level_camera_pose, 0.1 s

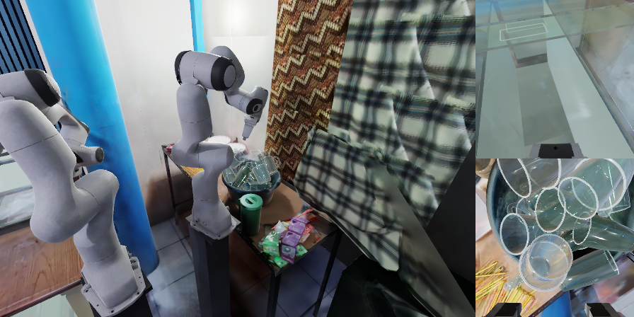R 46 493 1184, -28 96 8, -18 3 -98, 41. L -902 517 916, -98 17 6, 16 96 -22, 0. Camera 590, 0 47 88, 100 0 0
R511623546472596508482503402041 L274629479402517506516596478000

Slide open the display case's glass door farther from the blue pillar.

R515627548467594512469501405041 L270629482402517505515596478000
